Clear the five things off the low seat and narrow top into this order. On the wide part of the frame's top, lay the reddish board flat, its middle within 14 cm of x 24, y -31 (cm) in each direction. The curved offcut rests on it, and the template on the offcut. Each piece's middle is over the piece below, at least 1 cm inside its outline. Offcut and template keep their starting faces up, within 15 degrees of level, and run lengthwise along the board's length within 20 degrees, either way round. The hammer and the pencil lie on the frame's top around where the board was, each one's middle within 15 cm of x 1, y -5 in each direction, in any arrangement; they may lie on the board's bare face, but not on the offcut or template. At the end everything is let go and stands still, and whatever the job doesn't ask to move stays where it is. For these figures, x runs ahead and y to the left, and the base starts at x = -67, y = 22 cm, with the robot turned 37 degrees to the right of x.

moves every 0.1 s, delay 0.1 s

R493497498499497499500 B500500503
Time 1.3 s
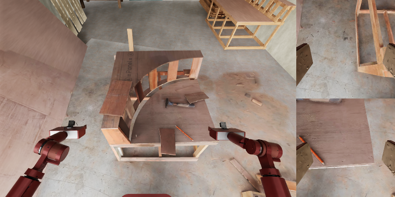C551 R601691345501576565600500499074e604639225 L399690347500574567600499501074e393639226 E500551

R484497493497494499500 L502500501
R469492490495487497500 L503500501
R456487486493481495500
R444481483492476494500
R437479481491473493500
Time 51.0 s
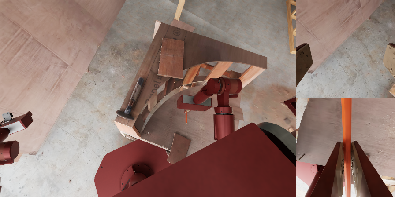C567 R570680308501600500599499490007e587631242 L364684291471574561590499544074e410633180 E475568

R451471523501512500494
R447472519501512501494
R446474517500512501494
R447476518500511500494e466488531
R448486518500508500494e475489529
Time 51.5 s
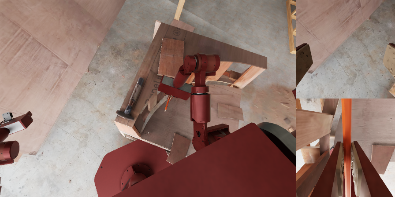C567 R543666318500600500594500466007e565628260 L364684291471574561590499544074e410633180 E475568

R449494519501506500494
R455504516501503500494
R462512513
R475516508e502499515
R484516505e510504515
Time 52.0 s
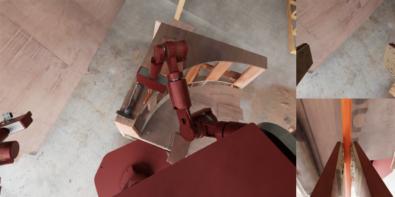C567 R520667326500600500591500459007e554622269 L364684291471574561590499544074e410633180 E475568

R495516504
R499513502
R500509500
R500506499e510504506
R500503500500500500520e509504507
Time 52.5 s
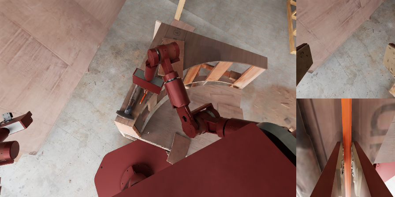C567 R517673327500600501591500459007e557623272 L364684291471574561590499544074e410633180 E475568

R502501501500500500520
R500500500500500500507
hold
hold
hold
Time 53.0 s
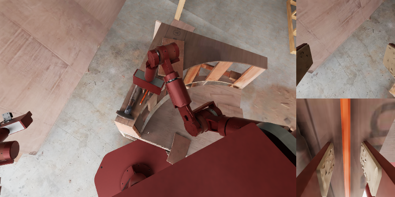C567 R517674327500600501591500459026e559624274 L364684291471574561590499544074e410633180 E475568

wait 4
R500493500
R500487500
R505478501
R511471501e507500514
R525476502502499500500e519506512
R538483504504498499500
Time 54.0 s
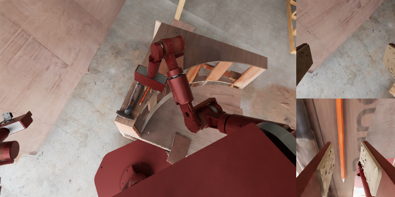C567 R520664327500600501591501460026e561624277 L364684291471574561590499544074e410633180 E475568

R553493504505498498500
R562501504505498498500
R567505502505498498500
R566506502505497498500
R565511499505498497504
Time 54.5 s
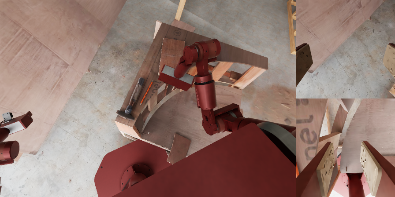C567 R550661330502599511593502464026e582631274 L364684291471574561590499544074e410633180 E475568

R564515497505498498500
R563520494504498498507
R563523491504498498506
R561523491504498498507
R560523491504498498506
